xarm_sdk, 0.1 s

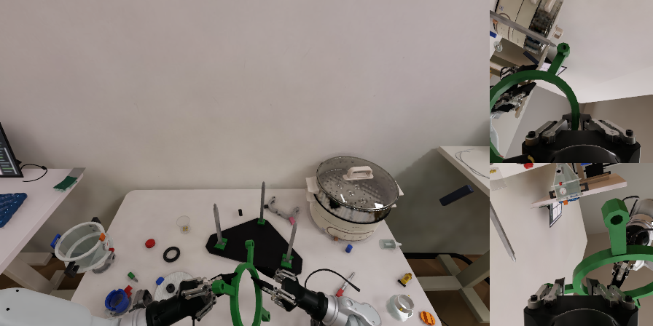R 373 -28 224, 29 89 35, -94 21 25, 34. L 327 24 305, 38 -90 22, 32 35 88, 13. Camera 100 -9 833, 76 2 -65, 2 -100 -1
right.set_servo_cartesian([373.0, -28.2, 224.1, 35.7, 64.4, 110.4])
right.set_gripper_position(319)
left.set_servo_cartesian([327.1, 24.1, 304.6, 76.1, 24.7, 17.1])
left.set_gripper_position(119)

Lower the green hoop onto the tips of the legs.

right.set_servo_cartesian([375.9, -20.1, 227.0, 35.5, 64.2, 110.3])
right.set_gripper_position(329)
left.set_servo_cartesian([327.2, 24.0, 304.7, 76.1, 24.8, 17.1])
left.set_gripper_position(0)
